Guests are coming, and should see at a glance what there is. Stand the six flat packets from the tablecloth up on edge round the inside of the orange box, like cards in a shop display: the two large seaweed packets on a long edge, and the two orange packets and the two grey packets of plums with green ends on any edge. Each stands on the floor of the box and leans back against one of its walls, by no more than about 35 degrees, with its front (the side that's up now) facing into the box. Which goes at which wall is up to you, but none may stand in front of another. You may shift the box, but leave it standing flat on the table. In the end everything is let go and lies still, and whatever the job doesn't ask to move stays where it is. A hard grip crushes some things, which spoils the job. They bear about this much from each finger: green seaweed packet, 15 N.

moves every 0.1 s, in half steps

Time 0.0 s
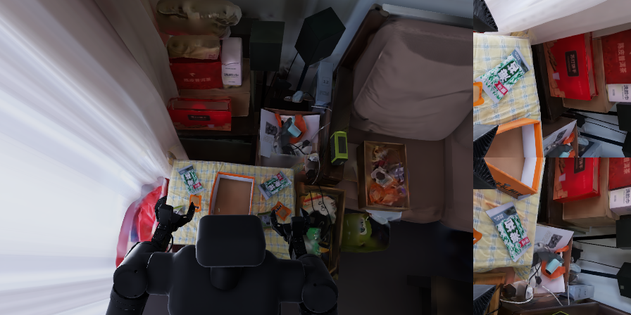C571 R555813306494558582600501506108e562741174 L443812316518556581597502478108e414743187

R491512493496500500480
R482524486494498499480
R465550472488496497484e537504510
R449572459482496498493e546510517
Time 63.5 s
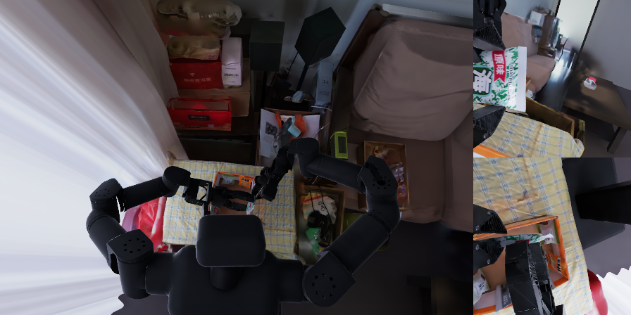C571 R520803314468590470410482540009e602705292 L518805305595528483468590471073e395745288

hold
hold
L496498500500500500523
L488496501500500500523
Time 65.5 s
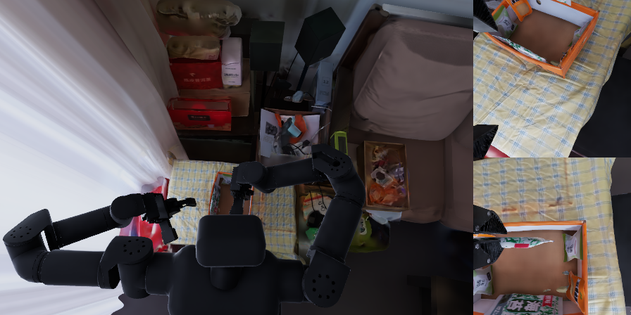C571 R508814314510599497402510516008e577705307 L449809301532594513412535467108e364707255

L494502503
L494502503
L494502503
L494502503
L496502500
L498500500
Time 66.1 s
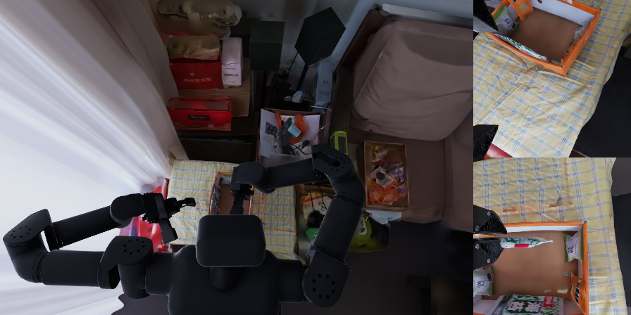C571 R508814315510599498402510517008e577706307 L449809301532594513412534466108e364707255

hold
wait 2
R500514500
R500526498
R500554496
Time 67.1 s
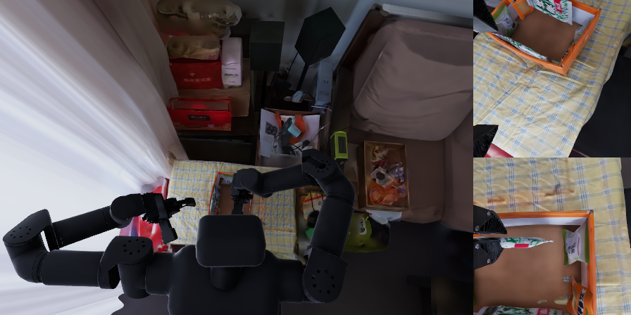C571 R508833314510599498402510517008e572716308 L449809301532594513412534466108e364707255

R502540496e497538490
R498520496498500498507
R498508500499500494507
R496498500498500482505
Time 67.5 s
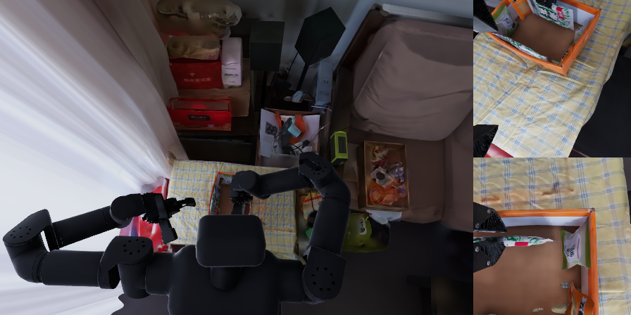C571 R509837313515599497403516516014e569721307 L449809301532594513412534466108e364707255

R496494500495500474500
R494492503495500470500e442526504
R502494502494500468500e445534498
R508500495496500478523
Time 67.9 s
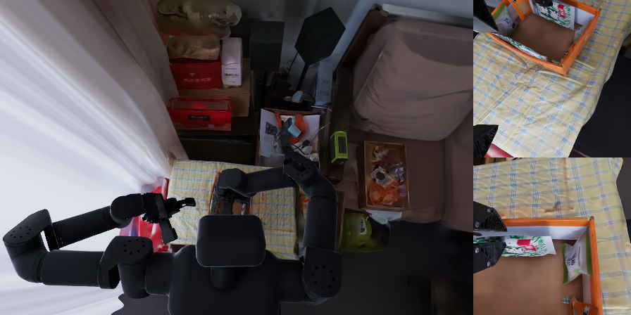C571 R510836314536593494408537515018e559725308 L449809301532594513412534466108e364707255

R517500494496500486523
R528498495499500492517
R528500495500500496506e527516491
R518488500e529512491
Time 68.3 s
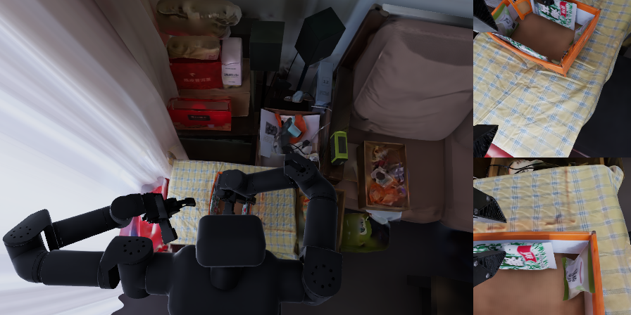C571 R516835313542591493411542515037e560726307 L449809301532594513412534466108e364707255

R502480496
R487454506501500508500
R481434514504500514500
R468422536505500524500
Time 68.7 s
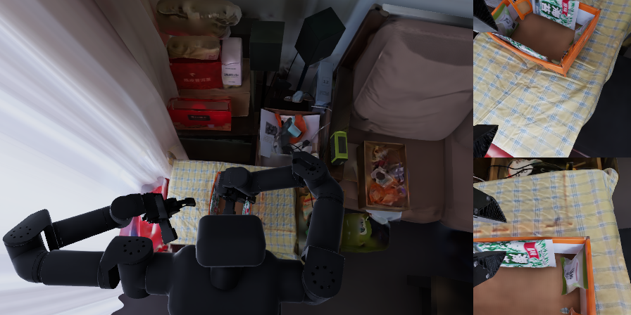C571 R513826313535593493408536515037e566722307 L449809301532594513412534466108e364707255

R457418549506500532500
R447422568508502537540
R442430575509502541540e545478491
R453446564508502533540e535490490
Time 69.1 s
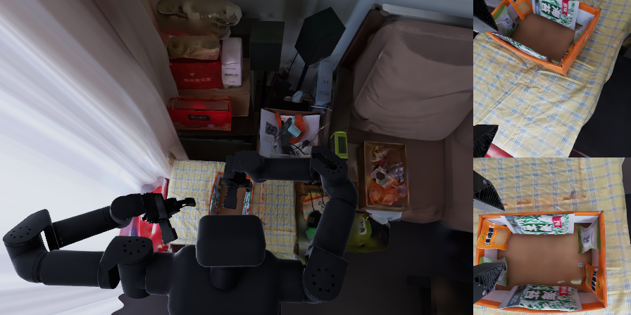C571 R502812326510599498402510516072e575716307 L449809301532594513412534466108e364707255

R465460550505502526540
R479478525502500516531
R492488515501502506519
R496496504500500502507
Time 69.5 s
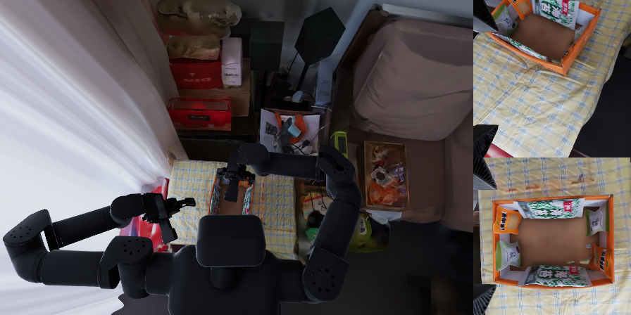C571 R499808330501600499401501517107e578715306 L449809301532594513412534466108e364707255

R496498504
R498498502
R498498502
R498498502
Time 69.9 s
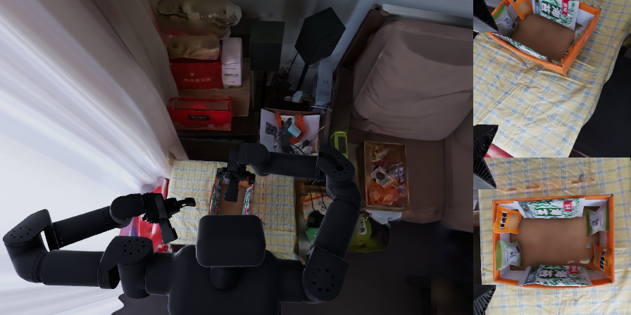C571 R499808330500600499401500517108e578715306 L449809301532594513412534466108e364707255

R498498502
hold
hold
hold
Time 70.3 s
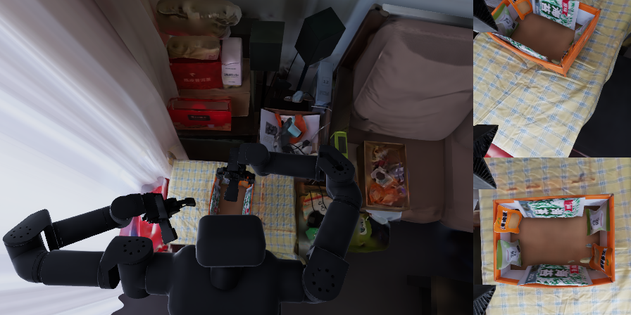C571 R499808331500600499401500517108e578715306 L449809301532594513412534466108e364707255

hold
hold
hold
hold
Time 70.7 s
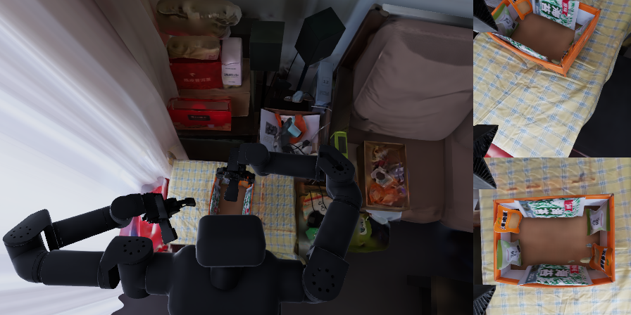C571 R499808331500600499401500517108e578715306 L449809301532594513412534466108e364707255

done
